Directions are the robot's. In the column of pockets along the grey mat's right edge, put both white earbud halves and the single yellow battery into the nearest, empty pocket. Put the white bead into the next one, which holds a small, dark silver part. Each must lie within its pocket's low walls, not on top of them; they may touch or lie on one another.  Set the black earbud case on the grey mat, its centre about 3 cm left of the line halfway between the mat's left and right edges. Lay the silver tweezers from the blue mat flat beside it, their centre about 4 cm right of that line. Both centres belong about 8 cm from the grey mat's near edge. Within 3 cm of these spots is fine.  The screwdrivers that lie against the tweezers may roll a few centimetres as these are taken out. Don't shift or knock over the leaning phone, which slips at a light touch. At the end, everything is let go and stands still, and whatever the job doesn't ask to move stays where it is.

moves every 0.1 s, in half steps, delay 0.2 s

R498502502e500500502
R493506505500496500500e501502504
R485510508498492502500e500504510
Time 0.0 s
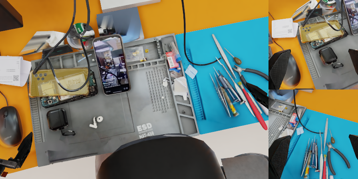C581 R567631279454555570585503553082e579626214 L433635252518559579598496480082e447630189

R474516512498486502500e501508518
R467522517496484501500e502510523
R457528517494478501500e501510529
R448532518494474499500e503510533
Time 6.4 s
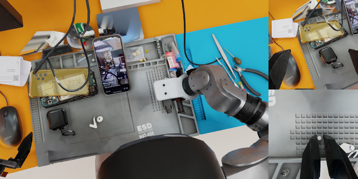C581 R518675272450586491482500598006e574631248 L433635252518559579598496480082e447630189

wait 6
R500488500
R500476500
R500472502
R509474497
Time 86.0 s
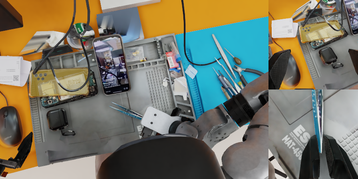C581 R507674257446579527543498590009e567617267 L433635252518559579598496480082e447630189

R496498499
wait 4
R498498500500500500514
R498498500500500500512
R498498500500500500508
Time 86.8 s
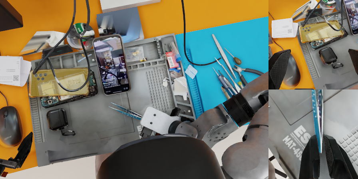C581 R507674256445579527542498591010e567617267 L433635252518559579598496480082e447630189

R498498502
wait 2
R500488500
R500476500
R500468500
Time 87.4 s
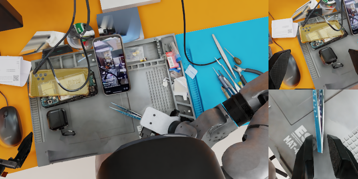C581 R506674256445579526542499591019e567617268 L433635252518559579598496480082e447630189

R502466498
R502466498
R503470496
R503482496
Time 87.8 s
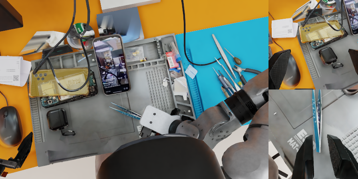C581 R506668257445579527542498591019e567614269 L433635252518559579598496480082e447630189

R502494498
hold
hold
hold
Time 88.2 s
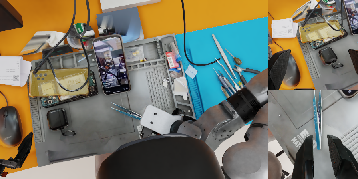C581 R506665256445579526542499591019e567612269 L433635252518559579598496480082e447630189

Le500500500
L501502504500502502500e498498500
L502502511499504504500e496496501
L506504515499506506500e494494501
L509506520499508506500e492492501
L512508524501510506500e492492501
L515508529501512508500e489488502
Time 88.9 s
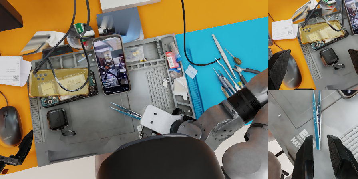C581 R506665256445579526542499591019e567612269 L434635254518560578598499479082e446630189

L519510534503512509500e488488502
L520510536503512507500e485486504
L526510539503510505500e485484504
L528510539503510505500e483482505
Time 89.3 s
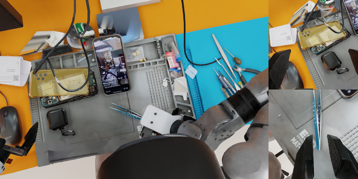C581 R506665256445579526542499591019e567612269 L436636259519560577596504473082e444628190

L534512538506510501500e483482505
L536512538506508499500e485482506
L537512536505504497500e485480508
L537512533503500494500e482480509
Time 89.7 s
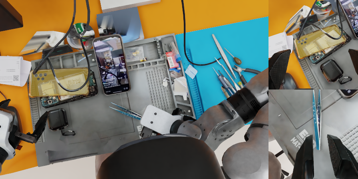C581 R506665256445579526542499591019e567612269 L441639266522560577594508467082e441625191

L538516529504498490500e485480508
L536518526502494488500e485480508
L533520522500490488500e484480510
L526524514496486487500e486480510
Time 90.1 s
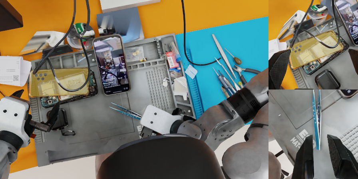C581 R506665256445579526542499591019e567612269 L446641271523558578594507467082e438621192

L521528510492482487500e486480510
L515530505488478486500e486480512
L509534497484474487500e488480512
L502538488482472489500e488480510
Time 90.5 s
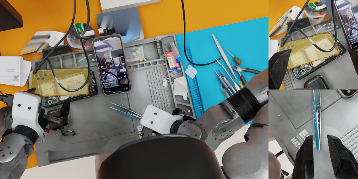C581 R506665256445579526542499591019e567612269 L451646274520560578597500475082e435617194

L497542481479470492500e490480509
L494542477477470494500e490482511
L492542472474470496500e492484511
L487542467474470496500e492486509
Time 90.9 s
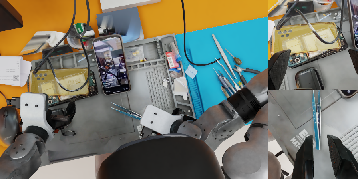C581 R506665256445579526542499591019e567612269 L451653271510568572600495492082e433613195

L486540465474472498500e495486507
L484536463476474500500e495488507
L486530463477478502500e495488507
L487526467479480503500e497490506
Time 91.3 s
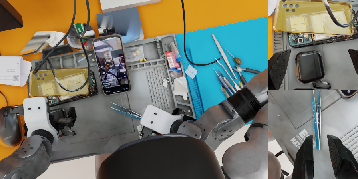C581 R506665256445579526542499591019e567612269 L448661265499579561599494509082e432610197

L488520472483484503500e497494506
L491514478488488502500e497496504
L494508489494492501500e500496502
L499502496e500498502
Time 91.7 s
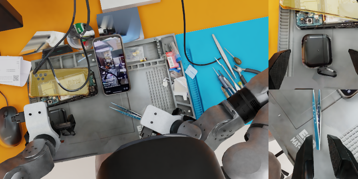C581 R506665256445579526542499591019e567612269 L446665259491586550598498521082e431609198

hold
hold
hold
hold
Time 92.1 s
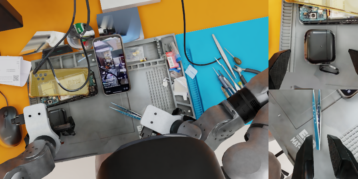C581 R506665256445579526542499591019e567612269 L446666258489587548597499523082e431608198

L499502508500500500483
L498506512500498500483
L496510512500498500490
L497510506
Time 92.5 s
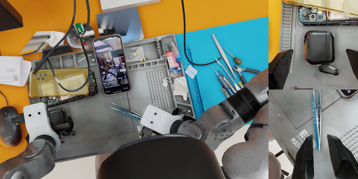C581 R506665256445579526542499591019e567612269 L446666259489587548597499523071e431608199

L498512502
L500512502
L500512502
L500510502
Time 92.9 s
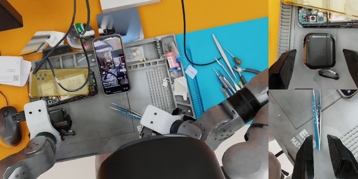C581 R506665256445579526542499591019e567612269 L445668260489587547597499524066e430610200

L500510502
L497508504
L499508504
L500508502
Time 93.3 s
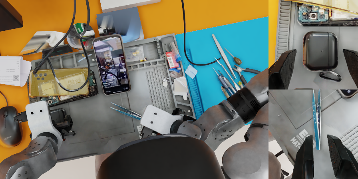C581 R506665256445579526542499591019e567612269 L445670259489587547597499524066e431612200

L500508502
L500506502
L499506504e504518499
L501506504e507520497
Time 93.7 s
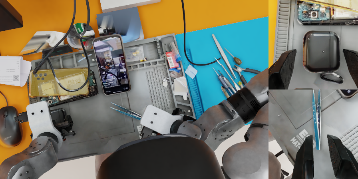C581 R506665256445579526542499591019e567612269 L445671259489587547597499525066e431613200

L500508502
L497506504
L497508504
L500506502
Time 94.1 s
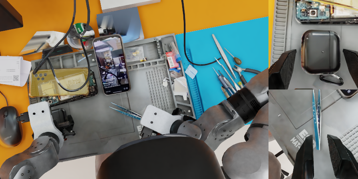C581 R506665256445579526542499591019e567612269 L445672259489587547597499525066e432615200

hold
hold
hold
hold
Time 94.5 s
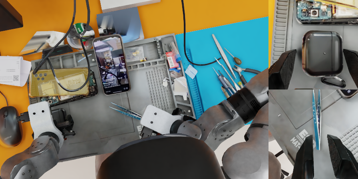C581 R506665256445579526542499591019e567612269 L445673260489587548597499525066e432616200

L502500500500500500476
L502500500500500500476
L502500500500500500487
L502500500500500500491
L502500500500500500490
